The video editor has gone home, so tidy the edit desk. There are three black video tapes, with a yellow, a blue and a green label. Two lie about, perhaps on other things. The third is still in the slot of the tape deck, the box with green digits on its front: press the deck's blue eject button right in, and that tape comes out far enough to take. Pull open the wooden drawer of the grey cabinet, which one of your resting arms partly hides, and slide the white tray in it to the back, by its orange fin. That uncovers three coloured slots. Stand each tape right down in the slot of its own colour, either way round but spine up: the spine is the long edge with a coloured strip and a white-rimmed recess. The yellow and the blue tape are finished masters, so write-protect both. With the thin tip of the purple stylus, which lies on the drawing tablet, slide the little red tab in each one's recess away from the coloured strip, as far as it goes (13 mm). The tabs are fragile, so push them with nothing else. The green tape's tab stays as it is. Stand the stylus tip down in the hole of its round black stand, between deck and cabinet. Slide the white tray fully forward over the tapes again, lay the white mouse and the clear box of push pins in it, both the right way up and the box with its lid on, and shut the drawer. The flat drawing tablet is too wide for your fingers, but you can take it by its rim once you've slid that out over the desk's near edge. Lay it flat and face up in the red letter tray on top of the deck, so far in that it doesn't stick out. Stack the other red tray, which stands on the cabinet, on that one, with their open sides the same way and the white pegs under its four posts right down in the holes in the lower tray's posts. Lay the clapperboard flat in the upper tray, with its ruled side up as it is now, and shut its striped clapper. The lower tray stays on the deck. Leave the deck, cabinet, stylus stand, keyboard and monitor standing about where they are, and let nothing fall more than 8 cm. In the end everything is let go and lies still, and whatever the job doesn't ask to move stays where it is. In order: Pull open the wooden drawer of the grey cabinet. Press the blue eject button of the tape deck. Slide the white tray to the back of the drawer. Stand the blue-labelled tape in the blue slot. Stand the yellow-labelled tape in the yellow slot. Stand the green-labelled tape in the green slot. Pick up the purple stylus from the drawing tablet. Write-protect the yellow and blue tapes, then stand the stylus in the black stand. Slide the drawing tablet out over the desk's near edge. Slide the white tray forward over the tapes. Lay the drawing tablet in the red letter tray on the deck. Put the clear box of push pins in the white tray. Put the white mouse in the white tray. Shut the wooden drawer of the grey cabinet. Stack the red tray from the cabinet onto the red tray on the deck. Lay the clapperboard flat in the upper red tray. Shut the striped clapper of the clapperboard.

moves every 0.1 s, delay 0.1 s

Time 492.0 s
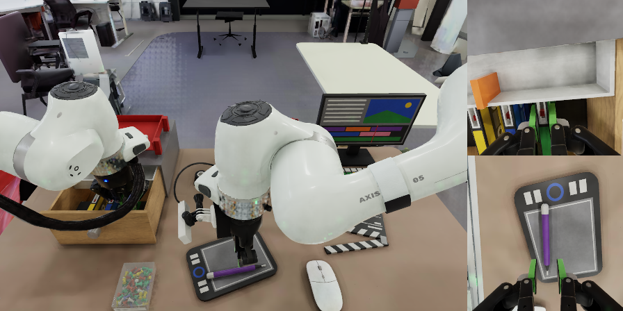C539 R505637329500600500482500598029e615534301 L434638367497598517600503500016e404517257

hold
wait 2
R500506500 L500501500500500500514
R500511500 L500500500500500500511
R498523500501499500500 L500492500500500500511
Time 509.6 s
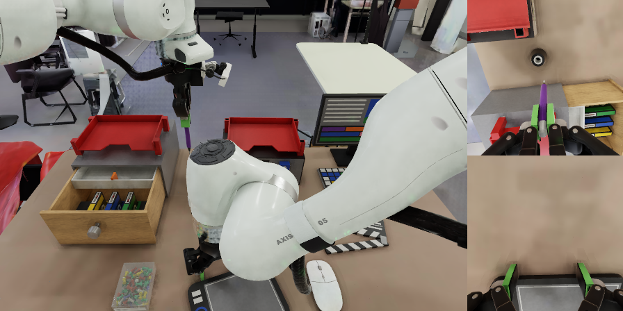C539 R493654328501600500595499532079e589528291 L474602401499600500500500400011e423531291

R504501486 L509544506
R502500493 L500532500
R500500497 L501522500
R499492503 L501508501
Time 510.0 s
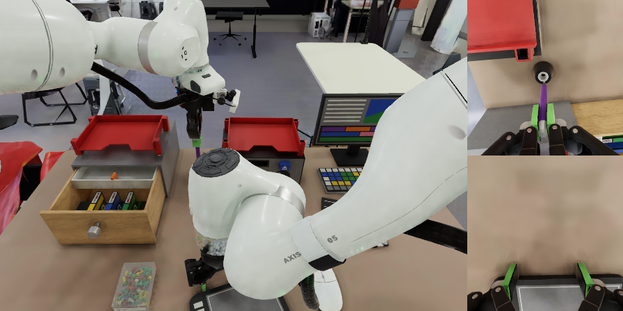C539 R495654324501600500595499532079e589526286 L476616403499600500501500400011e426534294

R498484505 L501503501
R501466496
R504454484
R506459482
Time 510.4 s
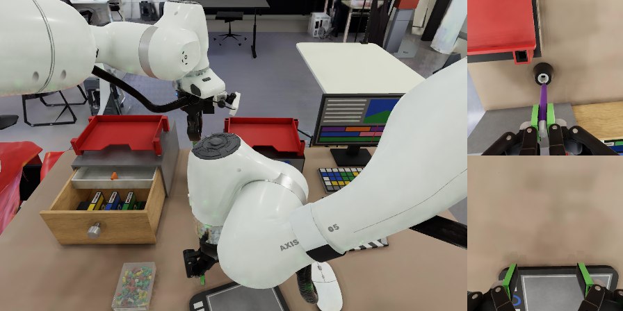C539 R495642323500600500595500532079e589523278 L476617403500600500500500400011e426534295

R505472486
R502490495
R502498500
hold
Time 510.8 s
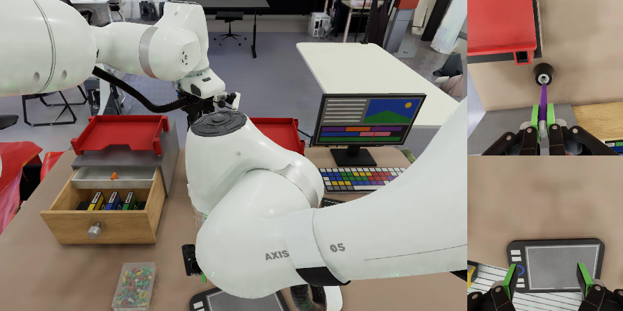C539 R496635319501600500595499532079e588519261 L476617403500600500500500400011e426534295

hold
hold
hold
R499500498499496499460 L499505500501500499490
R501499496498492498460 L498510500502500499490
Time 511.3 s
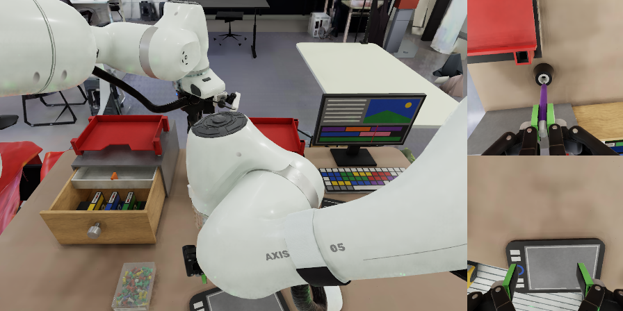C539 R496635319501600500594499534076e588519263 L476617403500600500500500400011e426534295

R504498490495482495460 L498518499
R506497485494473493464 L499520498
R506496481493469492474 L500518499
R506496482493467492483 L500516500
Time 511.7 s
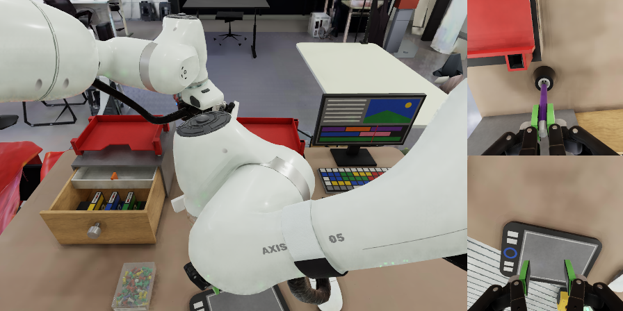C539 R498634313511599494575496566039e589520268 L476625403501600501500501400011e426534295

R507496482492466491492 L500508500
R507496482492467491500 L499503500
R507496483493467492500 L499500499500500500518
R507496483494467492500 L499500499500500500518
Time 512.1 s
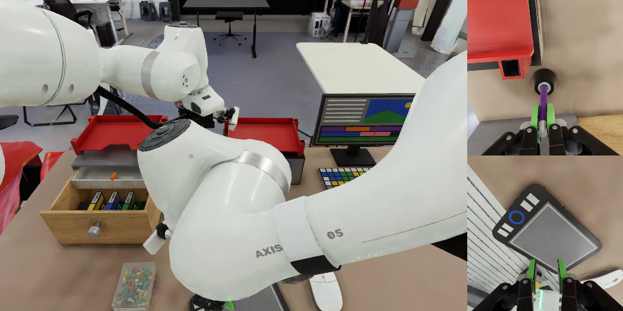C539 R501633305526596492532499595031e588522274 L476627403501600502500502400011e426534295

R506498483497469493500 L498483499500499500518
R506500485499471495500 L498466499500499500516
R507502487503473498500 L484452492500487499500
R508502487506475499500 L470453486501474499494
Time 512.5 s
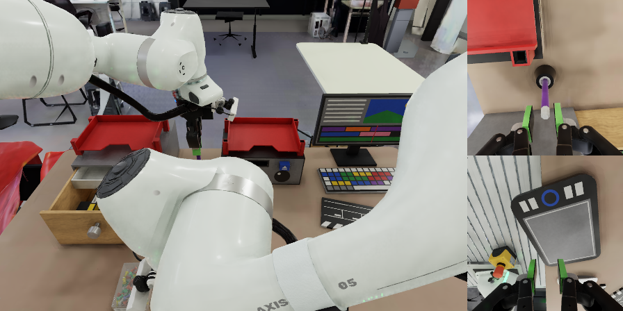C539 R503633298535594504488501599031e586522267 L474615402502600502509502400030e423531291

R507504488508480501500 L458460481502468498494
R505504492506489502500 L476478487501481499500
R504504494508487503500 L475481487501480499500
R505507492512485505500 L468486487502469499500
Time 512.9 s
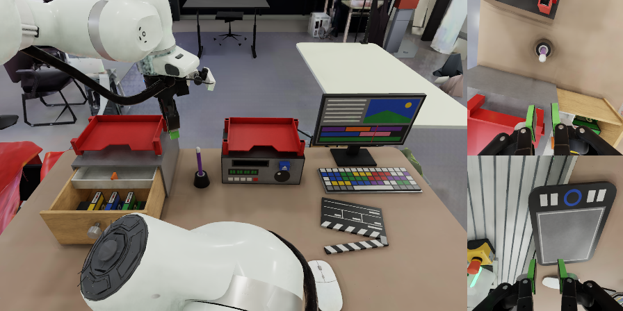C539 R505634294530593522464490593031e587521237 L462603397503600505545503411023e414523280

R507510493517485508500 L453481480503464498500
R508511492522487511500 L454497476503464497500
R507512492523490513500 L458516480502464498500
R506514496525493517500 L459533482502465498500
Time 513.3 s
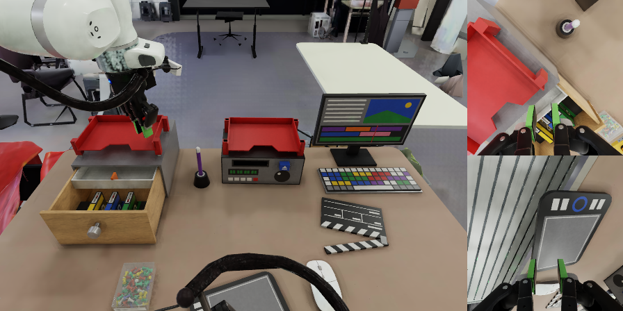C539 R507638291510585552451459577031e595529212 L442601389503600509586503449023e406519269

R506514497527494519500 L458537481503465498500
R506514497529494521500 L464535483503470498500
R506514497530495523500 L471531486502476499500
R505514497530496524500 L482519492502484500500
